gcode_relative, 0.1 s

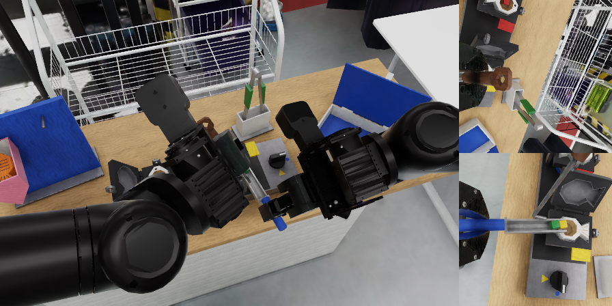R 402 -88 222, 28 21 -94, 13 -98 -18, 15. L 502 -17 334, 67 -25 -70, 9 -91 41, 16. Camera 155 77 835, 53 -17 -83, -30 -95 0

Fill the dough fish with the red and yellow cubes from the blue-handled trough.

T1 G91 G1 X2.7 Y-0.1 Z-0.3 A0.0 B0.0 C0.0 S0.0
T2 G91 G1 X3.3 Y-0.5 Z-0.2 A0.0 B0.0 C0.0 S0.0
